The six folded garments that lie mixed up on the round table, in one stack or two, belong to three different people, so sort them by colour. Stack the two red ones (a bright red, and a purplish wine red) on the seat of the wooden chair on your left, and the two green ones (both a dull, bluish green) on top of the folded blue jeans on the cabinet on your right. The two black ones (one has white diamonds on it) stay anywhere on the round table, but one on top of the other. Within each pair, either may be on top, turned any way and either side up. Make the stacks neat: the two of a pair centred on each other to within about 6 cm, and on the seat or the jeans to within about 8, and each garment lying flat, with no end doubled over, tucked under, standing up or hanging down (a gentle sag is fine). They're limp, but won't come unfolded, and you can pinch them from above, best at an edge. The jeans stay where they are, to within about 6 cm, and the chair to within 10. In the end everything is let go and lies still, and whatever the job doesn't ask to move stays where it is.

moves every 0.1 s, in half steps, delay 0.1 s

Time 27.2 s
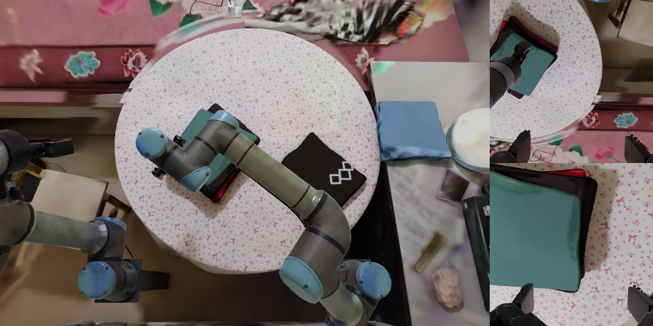C570 R442759346497598521449517416088 L401661317500587549400501499088

R485498501
R492498501
hold
hold
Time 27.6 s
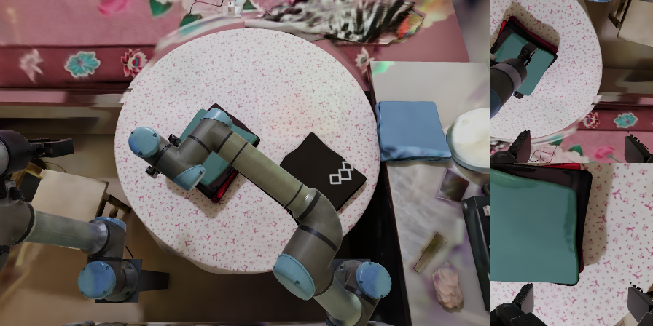C570 R441759346497598521447516417088 L401661317500587549400501499088

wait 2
R498508501499498498500
R499516503
R499538509499498496500
R500552513498500494500
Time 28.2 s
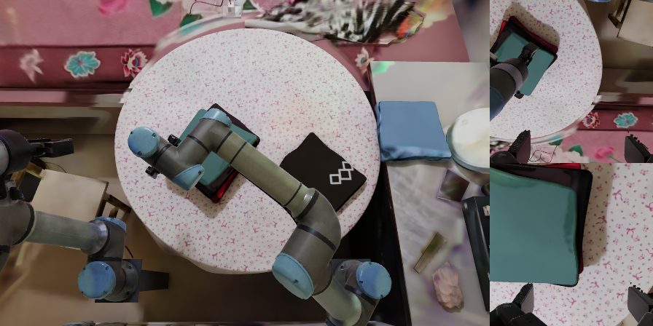C570 R440761346497598521448516416088 L401661317500587549400501499088

R500580519497500492500
R499596522497498491500
R498614526494498489500
R497620528494498489500
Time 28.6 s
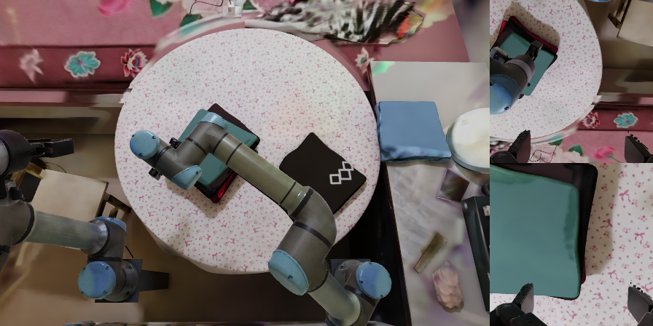C570 R440778350503598519450517415088 L401661317500587549400501499088

R498618526495500491500
R499610523497498491500
R499590517497498492500
R500578513498498494500
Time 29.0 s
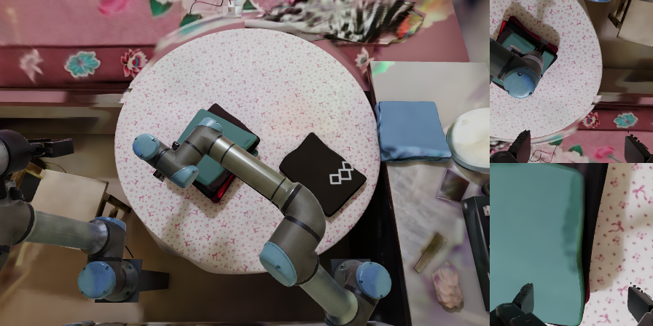C570 R439798354508598516451518415088 L401661317500587549400501499088

R500554506
R501542504
R501524502
R501516502
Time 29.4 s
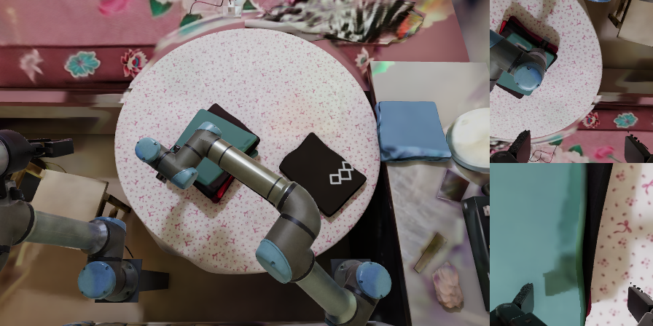C570 R439806355509598515451518414088 L401661317500587549400501499088

R501506502
R503504501
hold
hold
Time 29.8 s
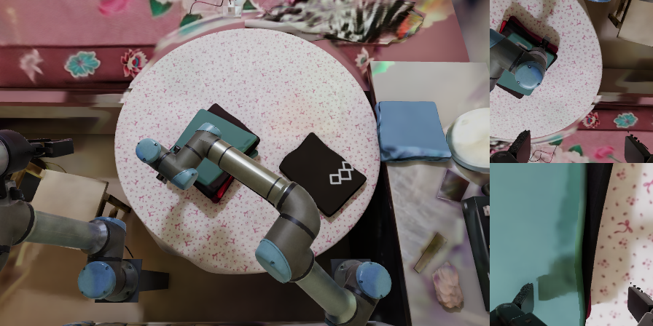C570 R439807355509598515451518414088 L401661317500587549400501499088

hold
hold
R500498500500500500460
R500498500500500500460
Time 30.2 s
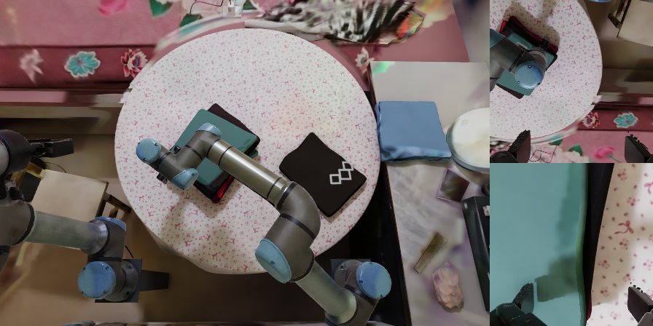C570 R439807355509598515452518414088 L401661317500587549400501499088

R500498500500500500460
R500500500500500500460
R500500500500500500460
R500500500500500500460
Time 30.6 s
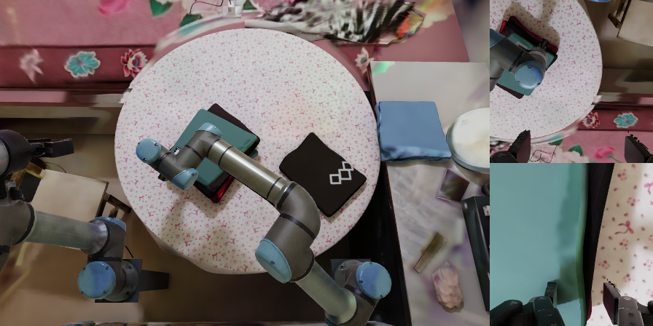C570 R440807355509598515452518414041 L401661317500587549400501499088

R500500500500500500466
R500500500500500500482
R500500500500500500491
R500500500500500500491
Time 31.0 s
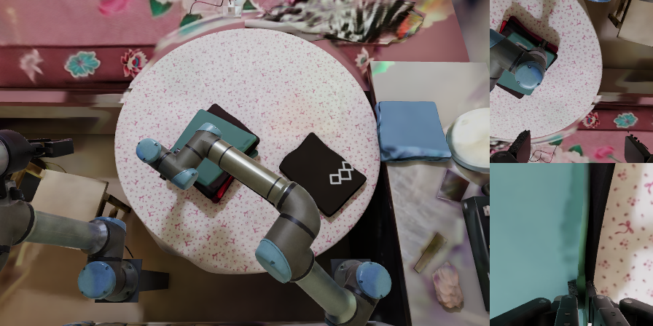C570 R439807355509598515451518414010 L401661317500587549400501499088

R500500500500500500491
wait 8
R500492500
R501484502
R503460503
R504442507
R507414508498502501491
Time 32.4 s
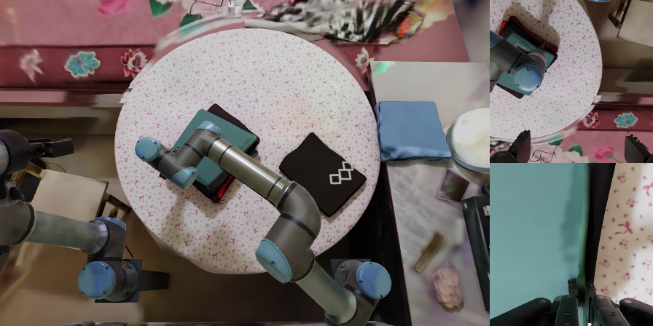C570 R440803355510598515452518414010 L401661317500587549400501499088

R510400509
R515378514501502504491
R518370517504500505491
R527360525508500506491
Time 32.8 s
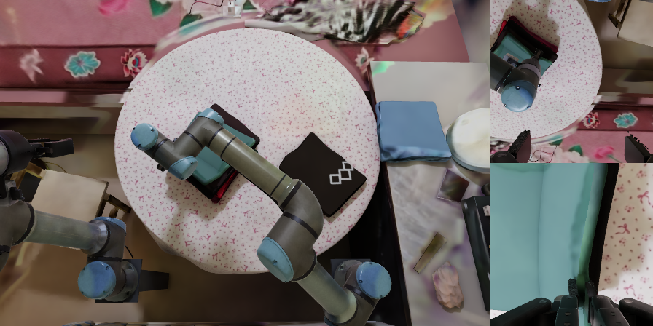C570 R442781358508598516450518415009 L401661317500587549400501499088

R531360530511502507491
R540356537516502511491
R546356542519502513491
R551354546522502514491
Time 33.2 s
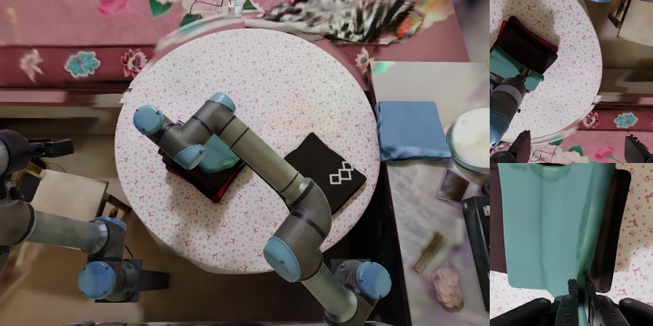C570 R448758363503597523449521417009 L401661317500587549400501499088

R552354548523504513491
R549360545524502515491
R546368542522502514491
R537394534516502511491
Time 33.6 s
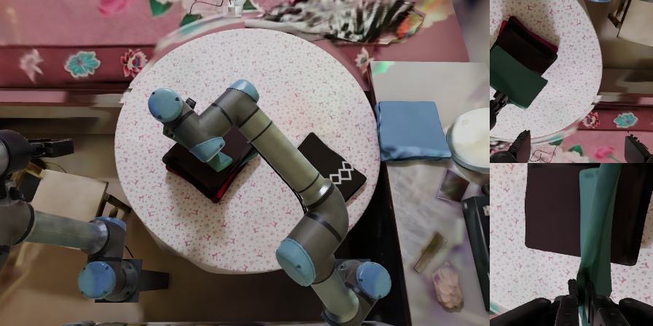C570 R457732371495593536445528421009 L401661317500587549400501499088

R531414530513502508492
R521444518510500505492
R515460512508500504492
R504482505
